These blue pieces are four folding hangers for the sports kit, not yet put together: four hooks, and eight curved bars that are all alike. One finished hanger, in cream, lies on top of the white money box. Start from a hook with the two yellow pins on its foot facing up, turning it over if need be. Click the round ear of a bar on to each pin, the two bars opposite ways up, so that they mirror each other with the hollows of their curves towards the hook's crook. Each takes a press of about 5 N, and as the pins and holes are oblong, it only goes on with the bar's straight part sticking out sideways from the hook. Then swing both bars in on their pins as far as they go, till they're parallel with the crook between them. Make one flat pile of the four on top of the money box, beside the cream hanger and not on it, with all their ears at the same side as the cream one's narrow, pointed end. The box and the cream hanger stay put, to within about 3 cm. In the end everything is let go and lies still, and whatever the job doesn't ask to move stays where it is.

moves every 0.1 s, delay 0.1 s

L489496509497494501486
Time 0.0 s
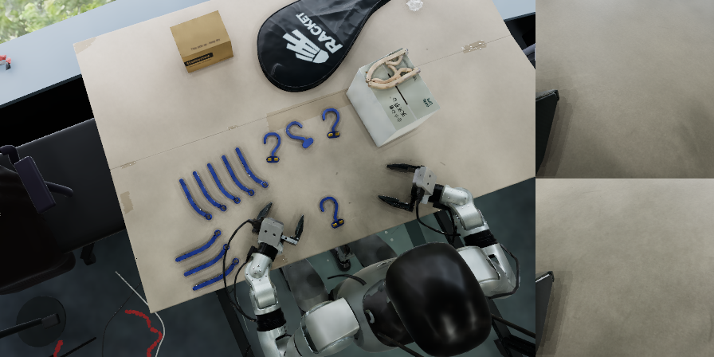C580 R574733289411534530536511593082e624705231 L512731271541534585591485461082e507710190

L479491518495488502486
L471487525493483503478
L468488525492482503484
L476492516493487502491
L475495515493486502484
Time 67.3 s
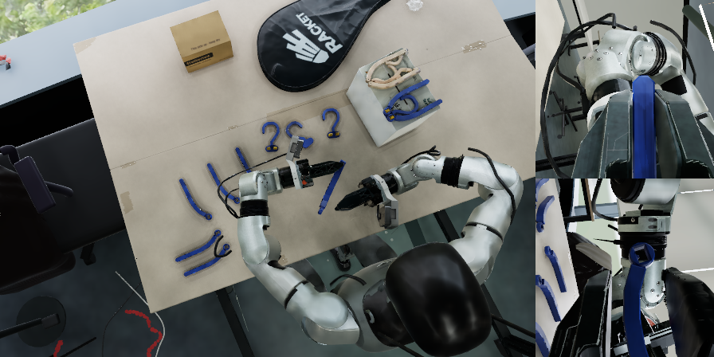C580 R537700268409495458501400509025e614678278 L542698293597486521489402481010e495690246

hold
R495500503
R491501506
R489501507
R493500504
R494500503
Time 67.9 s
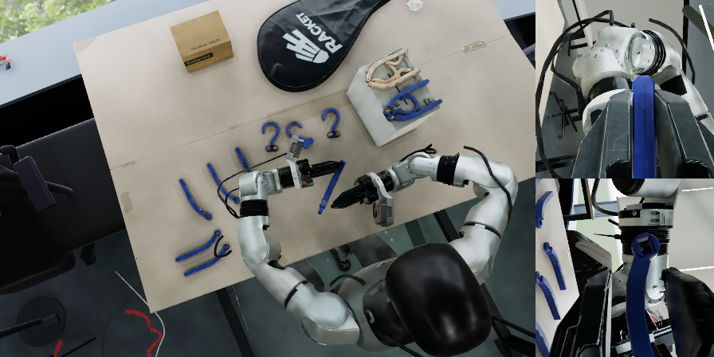C580 R535700270409495459501400509025e612679280 L541698293597485521489402481010e495690246

R493500502
R491499503
R491499504
R493499502
R495500502
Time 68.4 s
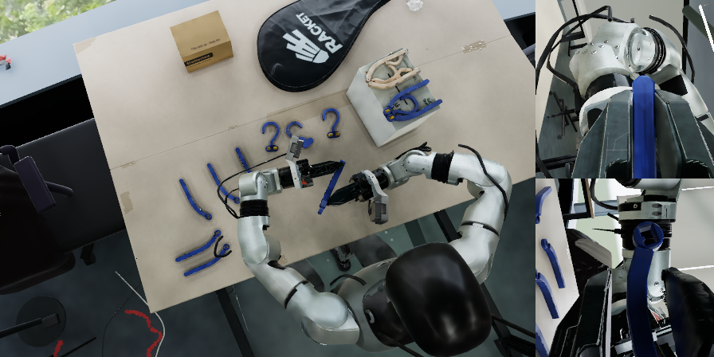C580 R532700271409495459501400509025e609680281 L541698293597485521489402481010e495690246

R496500501
R497499500500500500488
R498499500500500500488
R498499499500500501493
hold
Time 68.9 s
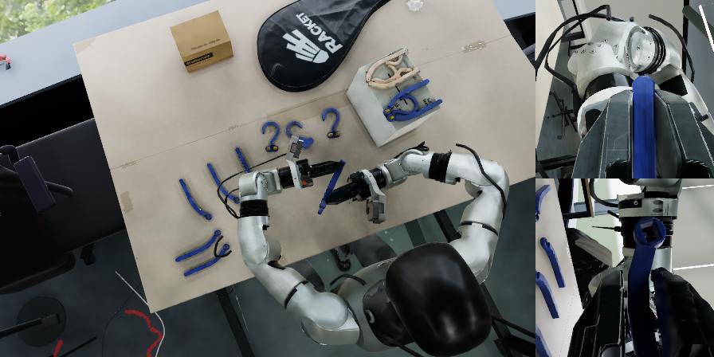C580 R531700271409495459501400510014e608680281 L541698293597485521489402481010e495690246

hold
hold
R500500499500499500487
R500500500500499500487
R500500500500499500490
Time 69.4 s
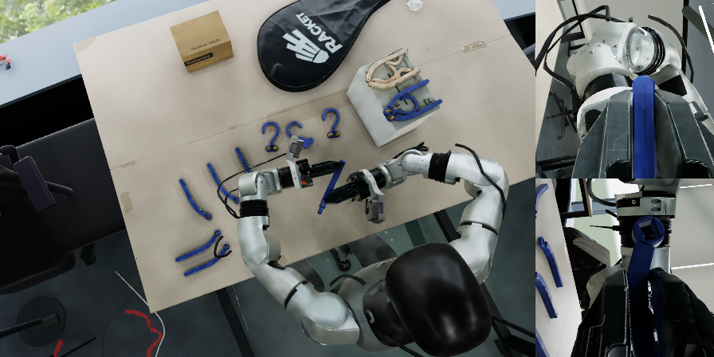C580 R531700272409494459502401510011e608680281 L541698293597485521489402481010e495690246

R500500500501500499491
R500500499501500499491
hold
hold
hold
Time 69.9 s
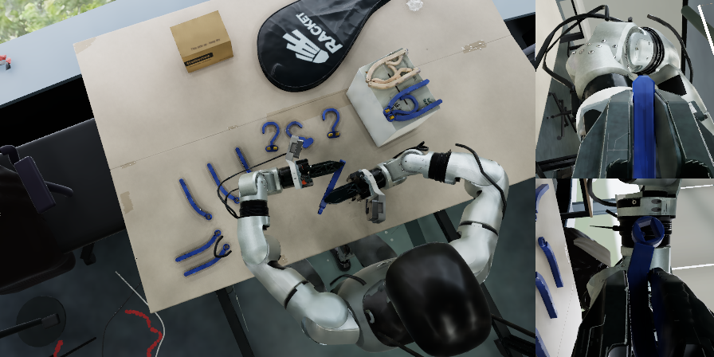C580 R531700272409495459502400510011e608680281 L541698293597485521489402481010e495690246

hold
L500501500500500500514
L500501500500500500513
L500501501500500500510
hold
hold
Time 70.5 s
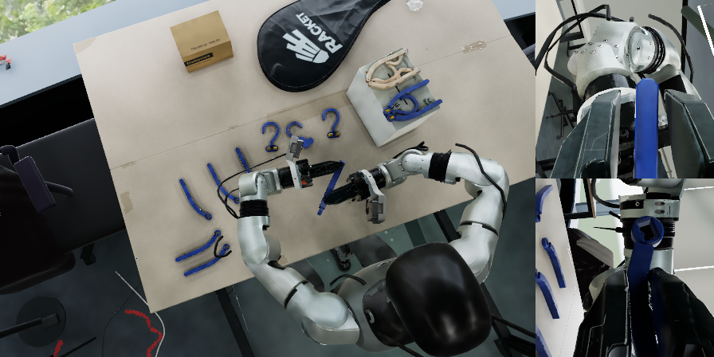C580 R531700271409496459500400509011e608680281 L541698293597485521489402482021e495690246

hold
L499499501
L497499502
R505501499 L489500505
R509500496 L482501508
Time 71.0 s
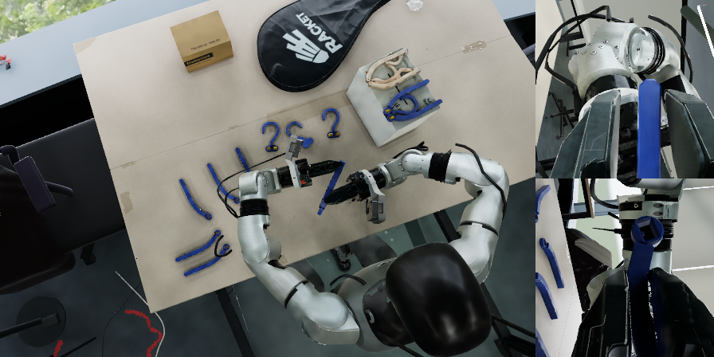C580 R531700271409495459501400509011e608680281 L540698293597484521488402481021e495690246

R506503502494504497491 L473505499503497508500
R499504509488508494491 L466513488504495516500
R494507516483511492491 L463512479508494519500
R494508518483512491491 L469507478510496518500
R496506513488509494491 L482503485507499511500
